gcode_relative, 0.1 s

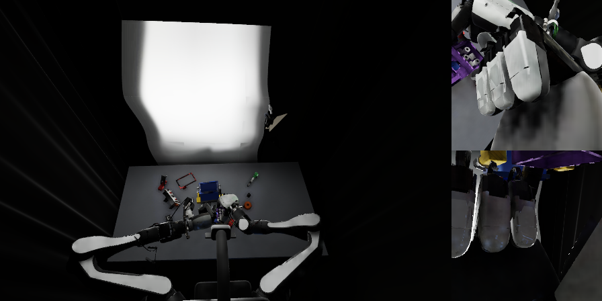R 380 -10 106, -6 70 -71, -100 -8 0, 56, tips 29 116 76, 32 35 83, 25 75 10, 40 75 -2, 55 74 -17. L 373 66 221, 61 -8 -79, -11 -99 2, 90, tips 27 -133 72, 31 -17 78, 16 -73 11, 30 -72 -4, 44 -72 -18. Camera -43 -9 1192, 62 -3 -79, -2 -100 3

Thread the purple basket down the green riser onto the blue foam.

T1 G91 G1 X-0.7 Y-0.2 Z-1.3 A-0.2 B0.1 C-0.1 S12.4
T2 G91 G1 X0.0 Y0.0 Z0.0 A0.0 B0.0 C0.0 S94.9
